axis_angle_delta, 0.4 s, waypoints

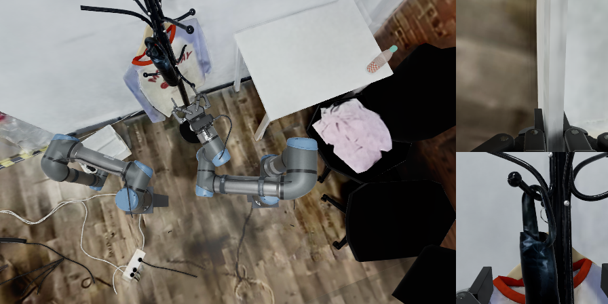R 390 22 1253, 84 48 26, 49 -87 0, 88. L 318 761 216, 9 6 -99, 83 54 11, 13. Camera -42 -119 2160, 20 -3 -98, -5 -100 2

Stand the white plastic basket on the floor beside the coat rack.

right position: 0.0 0.0 0.0
left position: -0.9 -3.6 0.4; rotation: 0.02 0.00 -1.00 25.7; gripper: 0.0
